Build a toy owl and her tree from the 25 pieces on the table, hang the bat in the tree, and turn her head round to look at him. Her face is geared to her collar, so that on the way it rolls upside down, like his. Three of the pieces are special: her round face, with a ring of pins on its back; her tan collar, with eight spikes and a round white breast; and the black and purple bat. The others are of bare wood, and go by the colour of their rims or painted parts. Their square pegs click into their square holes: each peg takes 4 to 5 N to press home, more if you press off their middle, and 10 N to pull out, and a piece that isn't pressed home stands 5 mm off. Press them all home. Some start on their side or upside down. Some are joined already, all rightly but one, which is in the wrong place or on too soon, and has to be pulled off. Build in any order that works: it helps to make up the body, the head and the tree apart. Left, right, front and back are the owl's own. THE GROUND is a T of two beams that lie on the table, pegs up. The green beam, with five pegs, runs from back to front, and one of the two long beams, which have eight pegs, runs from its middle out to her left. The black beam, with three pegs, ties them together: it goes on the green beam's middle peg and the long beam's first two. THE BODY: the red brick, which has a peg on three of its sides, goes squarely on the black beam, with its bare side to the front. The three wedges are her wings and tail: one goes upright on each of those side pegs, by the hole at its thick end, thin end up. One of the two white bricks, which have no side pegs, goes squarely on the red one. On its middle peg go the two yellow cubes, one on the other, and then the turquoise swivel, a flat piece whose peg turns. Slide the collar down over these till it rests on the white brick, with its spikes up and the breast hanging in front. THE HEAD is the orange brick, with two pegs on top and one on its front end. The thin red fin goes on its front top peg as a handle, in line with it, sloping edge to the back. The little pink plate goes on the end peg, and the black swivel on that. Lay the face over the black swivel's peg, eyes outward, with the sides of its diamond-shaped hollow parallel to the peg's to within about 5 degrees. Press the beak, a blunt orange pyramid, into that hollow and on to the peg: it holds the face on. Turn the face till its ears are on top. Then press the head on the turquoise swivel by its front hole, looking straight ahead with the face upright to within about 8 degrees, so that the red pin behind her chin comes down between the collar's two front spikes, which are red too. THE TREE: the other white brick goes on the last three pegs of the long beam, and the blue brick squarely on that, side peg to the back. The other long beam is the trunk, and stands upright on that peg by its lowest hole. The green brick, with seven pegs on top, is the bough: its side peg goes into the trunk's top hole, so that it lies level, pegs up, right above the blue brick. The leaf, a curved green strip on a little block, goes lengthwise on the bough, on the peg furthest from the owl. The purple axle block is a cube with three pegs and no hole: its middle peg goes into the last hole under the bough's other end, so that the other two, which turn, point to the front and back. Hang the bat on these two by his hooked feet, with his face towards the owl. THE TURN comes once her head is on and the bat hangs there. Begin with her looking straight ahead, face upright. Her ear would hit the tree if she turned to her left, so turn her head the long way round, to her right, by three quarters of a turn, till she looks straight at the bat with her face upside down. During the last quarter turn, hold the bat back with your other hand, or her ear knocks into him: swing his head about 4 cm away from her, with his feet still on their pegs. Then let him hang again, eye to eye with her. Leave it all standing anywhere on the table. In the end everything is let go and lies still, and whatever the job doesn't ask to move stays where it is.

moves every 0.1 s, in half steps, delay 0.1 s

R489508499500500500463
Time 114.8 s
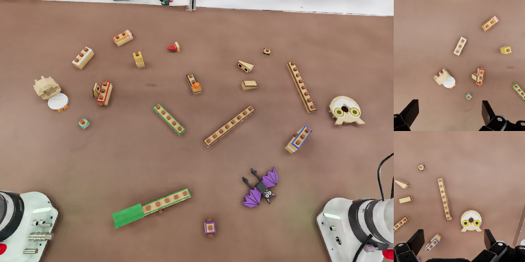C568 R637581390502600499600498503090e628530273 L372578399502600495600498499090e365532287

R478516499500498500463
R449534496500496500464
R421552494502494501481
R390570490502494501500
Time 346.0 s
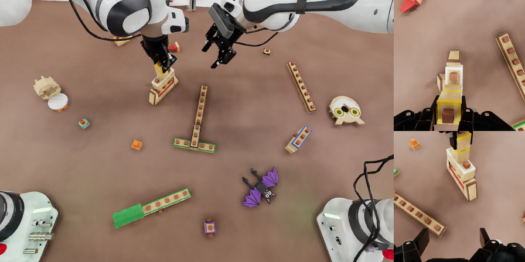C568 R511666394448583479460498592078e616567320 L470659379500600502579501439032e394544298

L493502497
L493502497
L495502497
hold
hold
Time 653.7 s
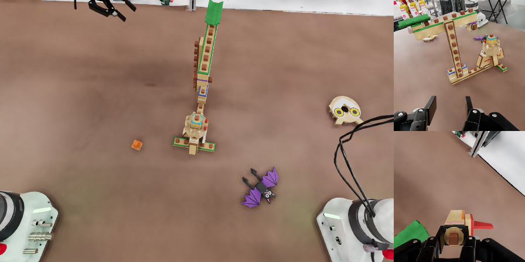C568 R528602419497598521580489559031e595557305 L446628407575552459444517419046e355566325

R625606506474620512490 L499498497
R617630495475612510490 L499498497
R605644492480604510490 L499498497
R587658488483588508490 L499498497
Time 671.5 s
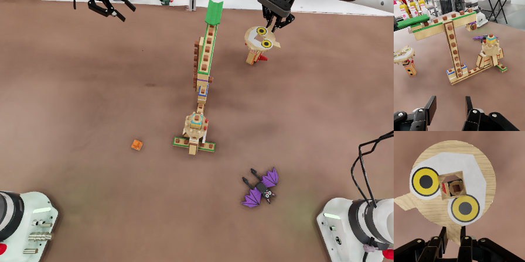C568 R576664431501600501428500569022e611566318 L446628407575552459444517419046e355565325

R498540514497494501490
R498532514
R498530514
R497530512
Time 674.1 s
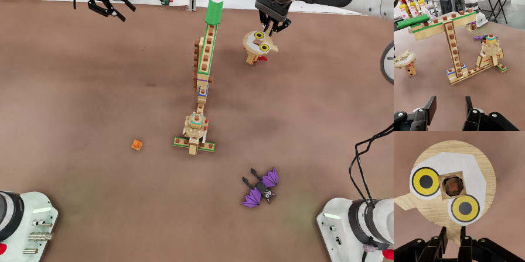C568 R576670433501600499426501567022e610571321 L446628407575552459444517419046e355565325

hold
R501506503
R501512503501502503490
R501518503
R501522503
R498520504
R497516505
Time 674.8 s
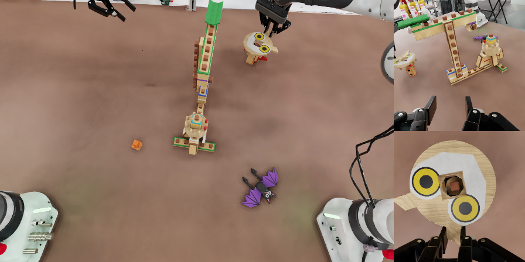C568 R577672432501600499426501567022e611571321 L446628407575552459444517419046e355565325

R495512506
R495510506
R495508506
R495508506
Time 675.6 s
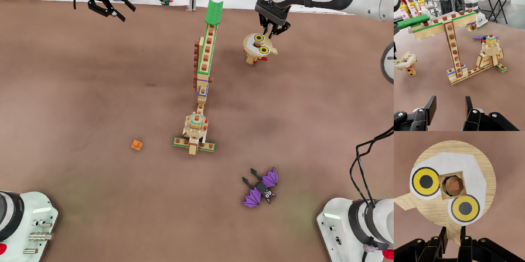C568 R577673432500600499426501567022e611572322 L446628407575552459444517419046e355565325

R496502505
R496498505
R496498505
R496498503
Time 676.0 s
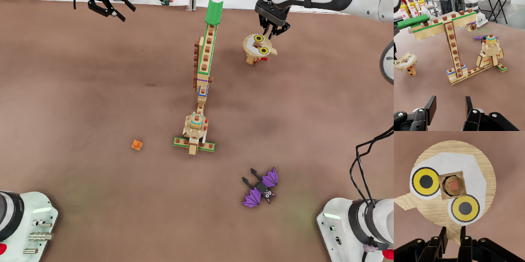C568 R577674433500600499426501567022e611572322 L446628407575552459444517419046e355565325

R496498503
hold
hold
hold
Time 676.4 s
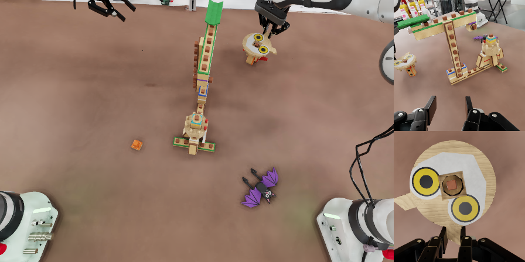C568 R576673433500600500426500567022e611572322 L446628407575552459444517419046e355565325

hold
R500500496
R500498496
R500498496
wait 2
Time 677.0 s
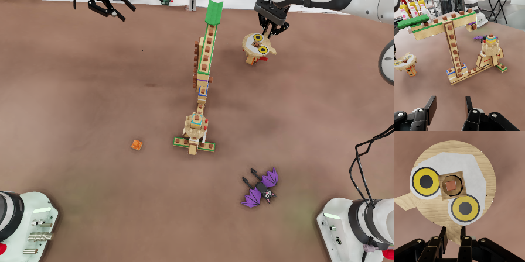C568 R576673433499600499426500568022e611573322 L446628407575552459444517419046e355565325

hold
R501500498
R502500496
R502500496
R502500496
R502500496
R502498496
R502500496
R502500496
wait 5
R502496501
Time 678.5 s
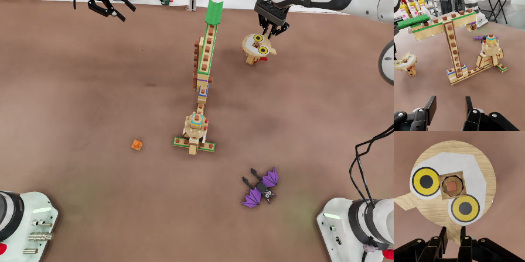C568 R576674433500600499426500568022e611573322 L446628407575552459444517419046e355565325

R502496501
hold
hold
hold
hold
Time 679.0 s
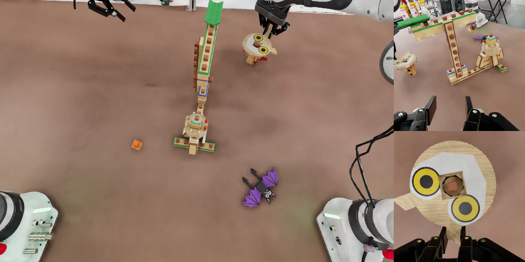C568 R577673433500600499426500568022e611572322 L446628407575552459444517419046e355565325

hold
hold
R498500504
R498500504
R498500504
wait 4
R498502504
R498504504
R498504504
R498506504
R498508504
R498510504
R498514504
R498516504
R498516504
R498514504
R498512504
R498510504
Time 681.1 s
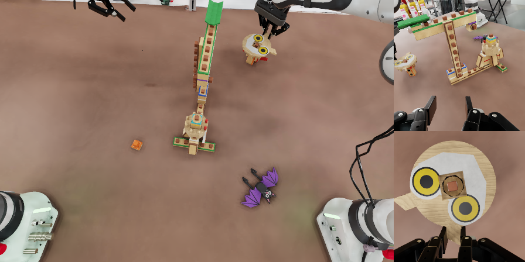C568 R576674433500600499426500568022e611572322 L446628407575552459444517419046e355565325

R498510504
R500508504
R501504503
hold
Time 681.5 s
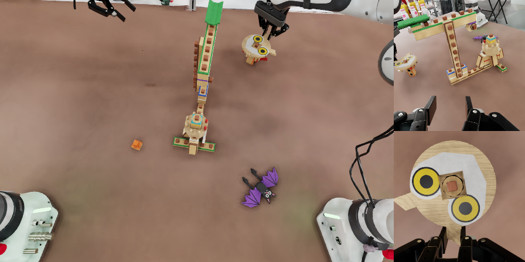C568 R576675433499600499426500568023e611573322 L446628407575552459444517419046e355565325

hold
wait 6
R499502502498500499523
R499502502498500499523
R500502500498500499523
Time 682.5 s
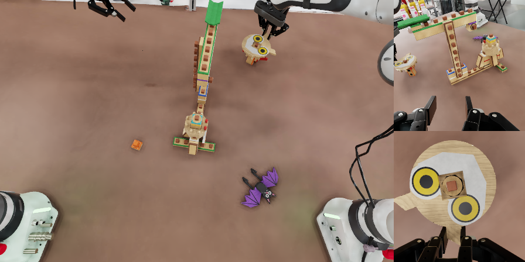C568 R576675433499600499426500568026e611573322 L446628407575552459444517419046e355565325

R501500498498498499516
R500496496
R501492494
R501490494
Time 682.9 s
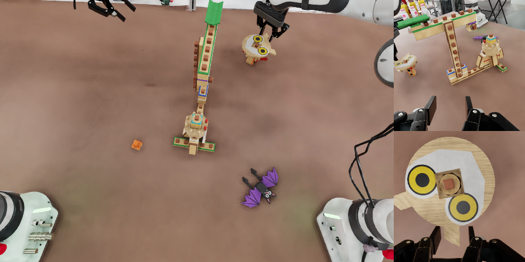C568 R576676434499600499427500568045e611575323 L446628407575552459444517419046e355565325

R503492495
R503494495
R503496495
R503496495
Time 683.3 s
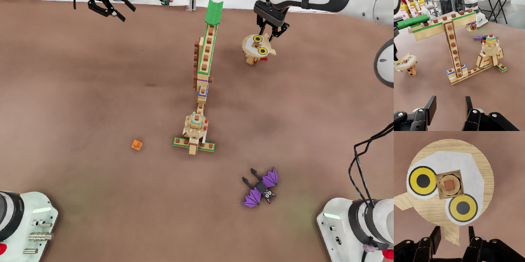C568 R576676434499600499426500568045e610575323 L446628407575552459444517419046e355565325

R502496496
R502490496
R502486496
R502470496
R502458496
R502442496
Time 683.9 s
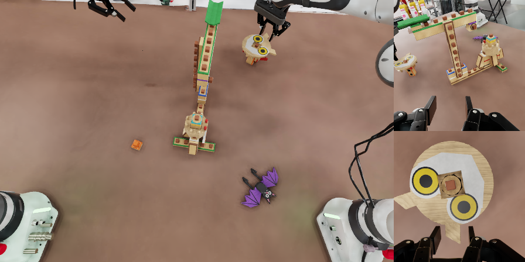C568 R576673433500600499426501567045e611573322 L446628407575552459444517419046e355565325

R500430496
R489418481500504500500
R480410468500508500500
R463398443500516500500
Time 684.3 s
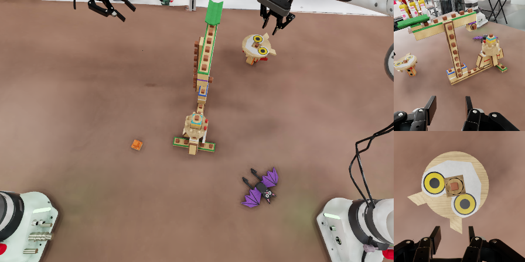C568 R576663433500600499426501567045e611569320 L446628407575552459444517419046e355565325

R449390416500524500500
R437382391500528500507
R434376374500532500507
R433374365499534502507
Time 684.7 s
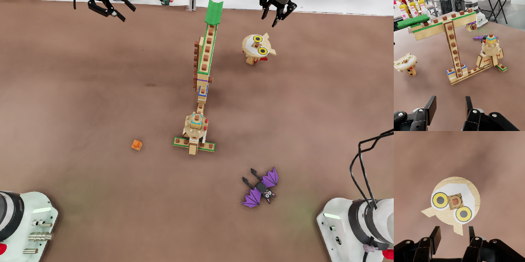C568 R568646424500600500432501573049e610558312 L446628407575552459444517419046e355565325

R436376364499534502500
R433382365498534504500
R430388367498536504500
R417410372498536504500
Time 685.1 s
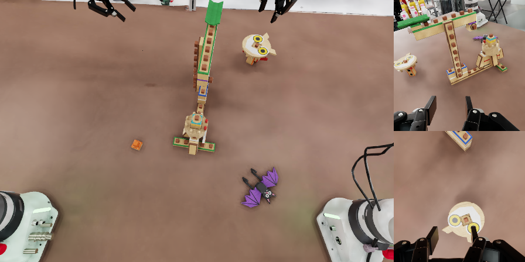C568 R557625406502600500442501582053e609545298 L446628407575552459444517419046e355565325

R403430377497536505500
R382462380497536505500
R367486384497536505500
R357502386497536505500
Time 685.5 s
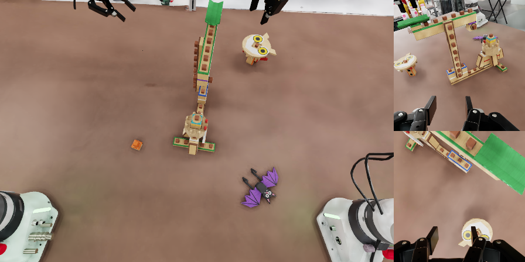C568 R542613389502600501455500589053e607538287 L446628407575552459444517419046e355565325

R354510387497534505500
R360510385498534504500
R365508383498534504500
R371506380500536504500
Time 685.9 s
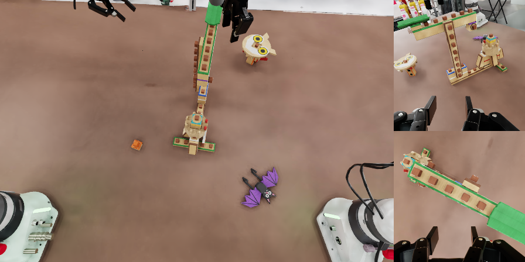C568 R520613370501600500469501595053e602538283 L446628407575552459444517419046e355565325

R377506376501536503500
R381514378501534503500
R384522381501534503500
R387548398501534503500
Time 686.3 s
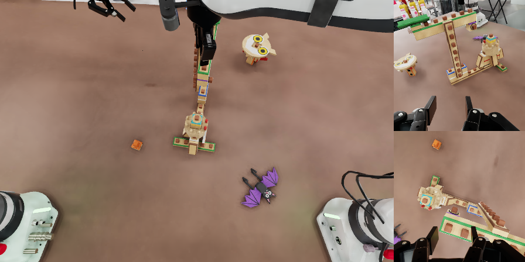C568 R501612350501600499483501599053e597538279 L446628407575552459444517419046e355565325

R385574415501534503500
R383610438501534503500
R383638454501534503500
R383656462501534503500
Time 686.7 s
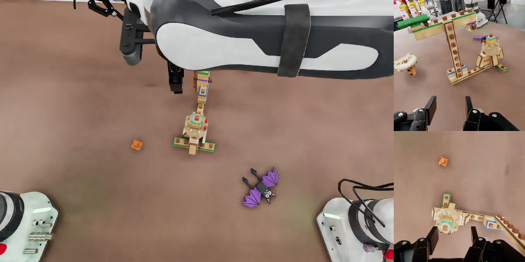C568 R486621334501600500498501600053e591541278 L446628407575552459444517419046e355565325

R381660466501534503500
R377656466501536503500
R374652467500536504500
R371650468502536505500
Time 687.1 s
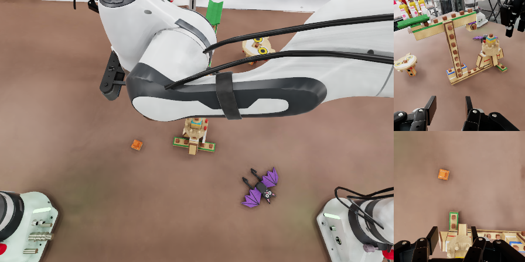C568 R471644326502600499512500599053e579550281 L446628407575552459444517419046e355565325

R371650468502534505500
R380646472503532504500
R389640478503530504500
R408620490502524505500
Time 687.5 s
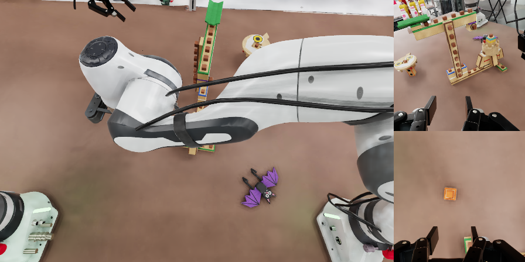C568 R457665318502600499526500597053e566565283 L446628407575552459444517419046e355565325

R426600498504520506500
R447570508504514506500
R465546514504512506500
R473526514502510505500
